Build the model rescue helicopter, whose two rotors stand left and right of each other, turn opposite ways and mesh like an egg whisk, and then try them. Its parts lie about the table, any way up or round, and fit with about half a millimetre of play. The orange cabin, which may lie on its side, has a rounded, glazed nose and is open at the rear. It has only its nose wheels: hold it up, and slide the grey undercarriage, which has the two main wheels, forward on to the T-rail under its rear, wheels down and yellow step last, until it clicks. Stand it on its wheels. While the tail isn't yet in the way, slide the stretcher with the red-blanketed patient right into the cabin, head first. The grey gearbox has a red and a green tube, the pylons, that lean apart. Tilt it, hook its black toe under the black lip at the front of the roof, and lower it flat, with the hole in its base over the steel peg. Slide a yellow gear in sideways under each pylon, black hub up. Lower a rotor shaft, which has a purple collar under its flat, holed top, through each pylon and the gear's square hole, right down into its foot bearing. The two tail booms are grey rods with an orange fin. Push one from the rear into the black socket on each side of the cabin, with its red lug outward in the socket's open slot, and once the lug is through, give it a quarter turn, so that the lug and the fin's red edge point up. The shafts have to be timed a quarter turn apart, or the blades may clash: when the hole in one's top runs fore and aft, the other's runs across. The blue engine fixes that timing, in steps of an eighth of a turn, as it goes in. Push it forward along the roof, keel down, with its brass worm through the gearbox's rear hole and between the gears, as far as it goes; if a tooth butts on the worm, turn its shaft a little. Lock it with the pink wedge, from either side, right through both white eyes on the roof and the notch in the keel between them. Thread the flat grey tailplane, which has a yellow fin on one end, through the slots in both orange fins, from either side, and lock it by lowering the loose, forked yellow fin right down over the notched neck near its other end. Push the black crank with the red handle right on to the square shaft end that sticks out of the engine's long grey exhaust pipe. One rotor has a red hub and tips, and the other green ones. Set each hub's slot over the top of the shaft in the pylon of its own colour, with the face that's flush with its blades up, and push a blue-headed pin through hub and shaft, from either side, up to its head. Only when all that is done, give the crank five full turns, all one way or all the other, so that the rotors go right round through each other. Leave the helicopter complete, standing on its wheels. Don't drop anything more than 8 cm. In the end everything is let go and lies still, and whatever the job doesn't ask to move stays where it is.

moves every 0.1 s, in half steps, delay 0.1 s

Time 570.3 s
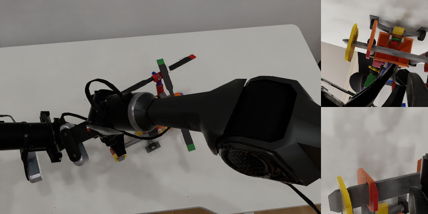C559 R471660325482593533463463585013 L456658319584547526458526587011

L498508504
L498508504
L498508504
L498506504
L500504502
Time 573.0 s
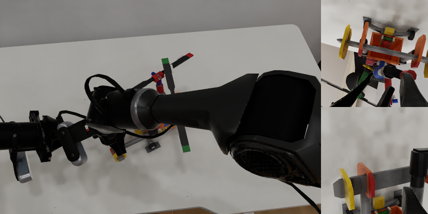C559 R471653323480592533462461584026 L449656319583548528456524587023

R512472485 L480480482
R514474485 L484480482
R511476487 L486482484
R509478489 L488484485
R509480489 L490486485
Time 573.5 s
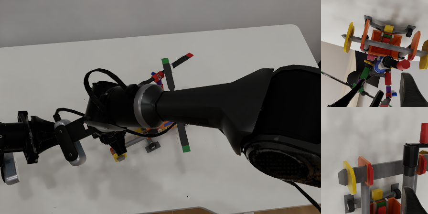C559 R472648321480592533462461584026 L445653317583548528457524587023

R509480489 L490486485
R509482489 L490486485
R507486491 L495488487
R507492493 L499490490
R507496493 L503492490
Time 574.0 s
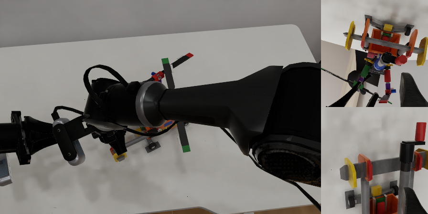C559 R472645320480592533462461584026 L442652316583548528457525587023

R507496495 L503494490
R507496495 L503494492
R505496494 L503494492
R504496496 L503496492
R502498496 L500498496
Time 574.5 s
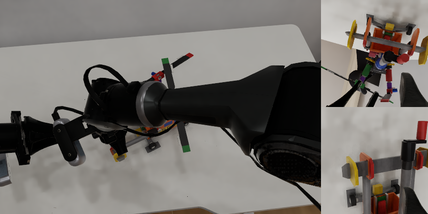C559 R473645320481592533462462584026 L443651315584548527458525587023

hold
hold
hold
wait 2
R497478492498496504500
R494456481495492506500
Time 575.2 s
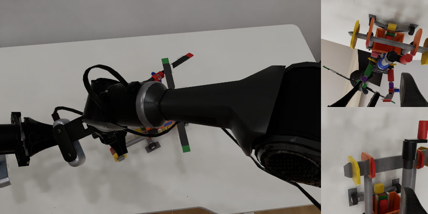C559 R473643319481593532463463585026 L443651315584548527458525587023

R482454460488480515500
R474464445486472521500
R468486438485468529500
R464498440486470535500
R467508452494476540500
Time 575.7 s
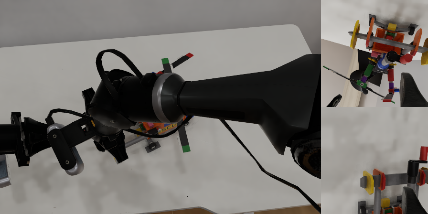C559 R469639308465592518455467583026 L443651315584548527458525587023

R471512467501482544500
R494524501518496542500
R515536532529508535500
R537540554534518522500
R548540561535520510500
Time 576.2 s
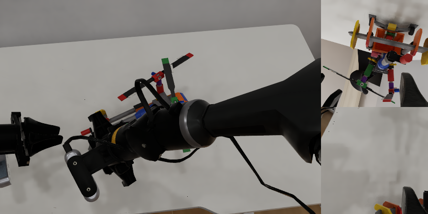C559 R470646305443579524463449578026 L443651315584548527458525587023

R544536557530518501500
R547540551527516495500
R550542545523516492500
R546542541521512490500
R542540537519512490500
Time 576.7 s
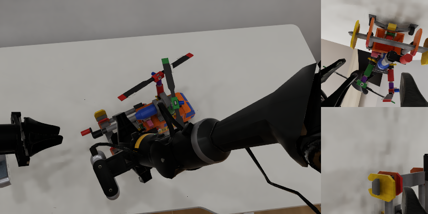C559 R479653312448575541469439573026 L443651315584548527458525587023

R529528527513508493500
R524528523511506493500
R520528520509506493500
R522530520511504493500
R518524518509504493500
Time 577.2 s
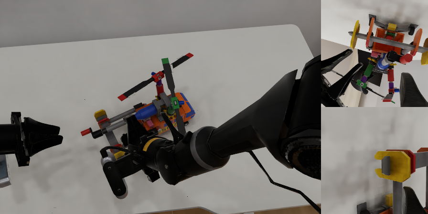C559 R483658315453575547469437571026 L443651315584548527458525587023

R513522513507502495500
R509522511506502497500
R507522511506502497500
R507522511506502497500
R505522511504502496500
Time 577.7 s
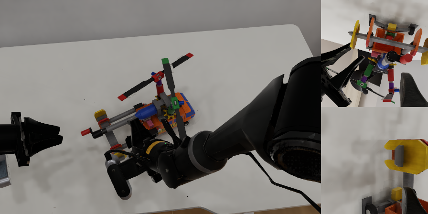C559 R485661316455575548468436570026 L443651315584548527458525587023

R503516510
R501510510
R499504512
R497502512
R497502512
R497502512
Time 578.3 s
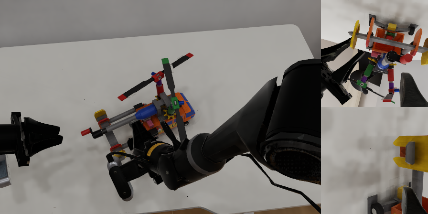C559 R485663316456576549468436570026 L443651315584548527458525587023

R499502510
R501502506
hold
hold
hold
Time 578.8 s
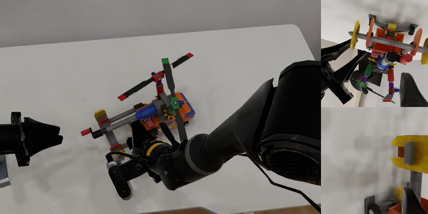C559 R485663317456575550468435569026 L443651315584548527458525587023

hold
R495510508
R491518513
R490522517498500500500
R490520515
R493514509
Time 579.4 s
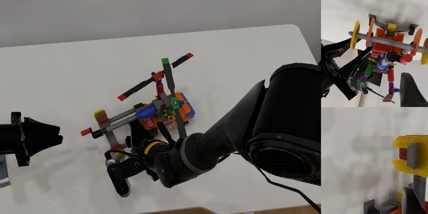C559 R483666320457574551469435569026 L443651315584548527458525587023

R494514503
R492514501
R492516501
R492518501
R494516499
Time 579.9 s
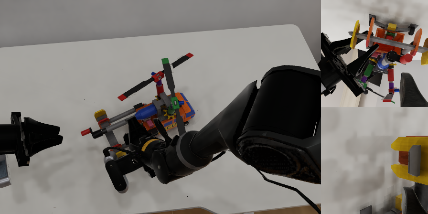C559 R482668322456574551469435569026 L443651315584548527458525587023

R496510498494498497500
R498506496
R499504494
R501504494
R501504494
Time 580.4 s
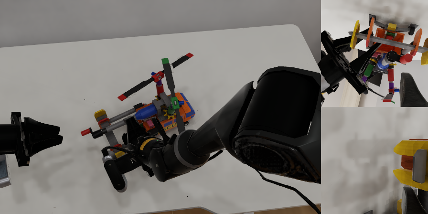C559 R481669322456575550468436569026 L443651315584548527458525587023

R500502496
hold
hold
hold
hold
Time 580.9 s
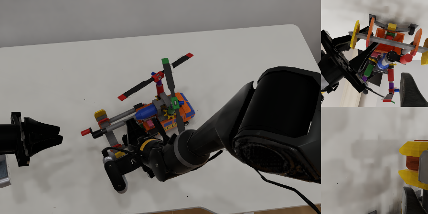C559 R482670321457576548467437570026 L443651315584548527458525587023

R500498500502500502483
R500498500502500502483
R500500500500500502492
hold
hold
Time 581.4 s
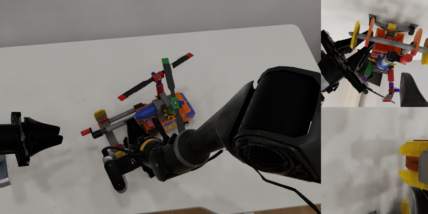C559 R481670321456576548468437571012 L443651315584548527458525587023

hold
hold
hold
hold
hold
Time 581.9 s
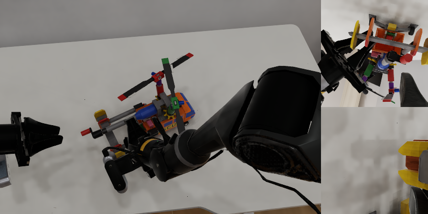C559 R481670321456576548468437571012 L443651315584548527458525587023

R500498500
R500496500500500502500
R500496500500500504500
R500496500497500506500
R500496500
R500496500497500506500
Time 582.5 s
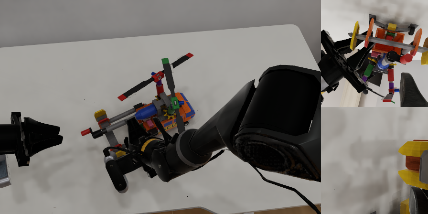C559 R481669321454575547469436571012 L443651315584548527458525587023

R500494500497500506500
R500492502497500506500
R500492502495502506500
R500490502495502508500
R502488502495502508500
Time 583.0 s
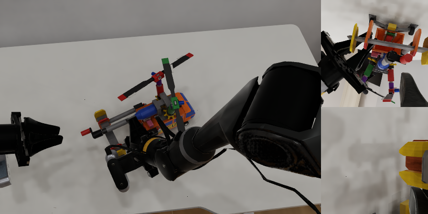C559 R481669321452575546471437572012 L443651315584548527458525587023

R504484504495502510500
R505478507495504514500
R505474509494504515500
R505472509492506515500
R505472511492506515500
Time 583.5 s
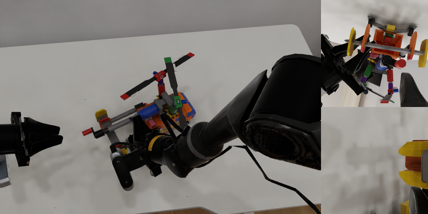C559 R482667321447573542472438573012 L443651315584548527458525587023

R505472511492506515500
R505472511494506515500
R505472511494506515500
R507472511494506515500
R507472511492504517500
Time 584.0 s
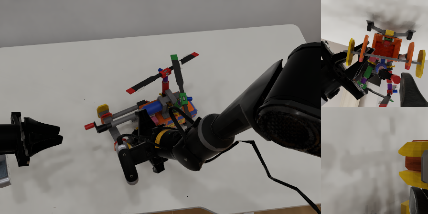C559 R484663321442571540478439576012 L443651315584548527458525587023

R507472511492504517500
R507472511492504515500
R507472511494504515500
R507474511494504515500
R509474511494504515500
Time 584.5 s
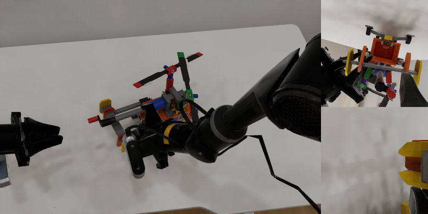C559 R485659322436568537483441579012 L443651315584548527458525587023

R509474511494504515500
R509474511494504515500
R509474511494504515500
R509474511492504515500
R507478509495504512500
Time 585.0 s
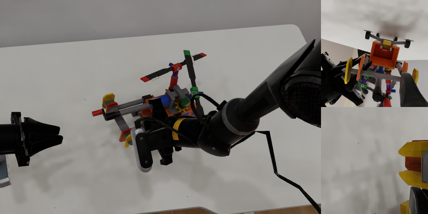C559 R487656323431564534487443581012 L443651315584548527458525587023

R503484508497504508500
R499488506499504506500
R499490506500504504500
R499490506500504504500
R499490506500504504500
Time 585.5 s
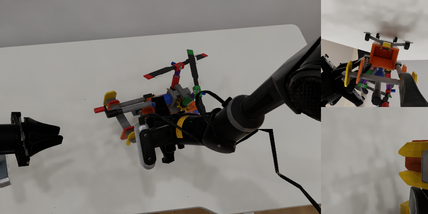C559 R487656323430563534488443581012 L443651315584548527458525587023

R499490506
R498492504
R498492504
R498494502
R498494502
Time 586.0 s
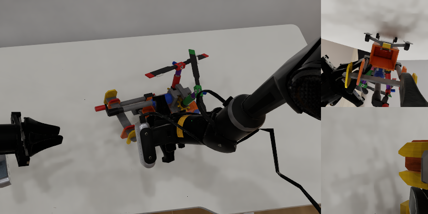C559 R487655324430563534490444582012 L443651315584548527458525587023

R498496502
R498496502
R498498502
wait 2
R492506497502500496500
R487514493505500490500
R485520490507498487500
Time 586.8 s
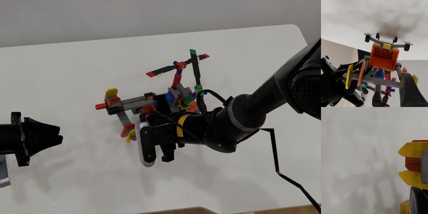C559 R487655324431563536492443582012 L443651315584548527458525587023

R483526488508496483500
R483528488508496481500
R483530488508496481500
R483530488508496481500
R483530488508496481500
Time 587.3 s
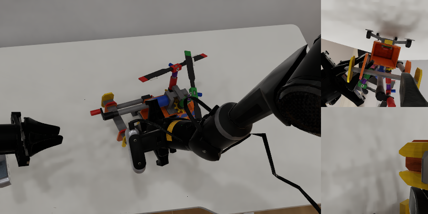C559 R485659323438568540486440579012 L443651315584548527458525587023

R485530488508496481500
R485532488508496481500
R487532489508496481500
R487532489508496481500
R489530491506496483500
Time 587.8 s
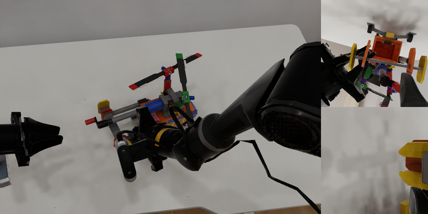C559 R483663322445571544480438576012 L443651315584548527458525587023

R491528491506496485500
R493524491503496486500
R495520493503496488500
R495518493501494490500
R495518493501494490500
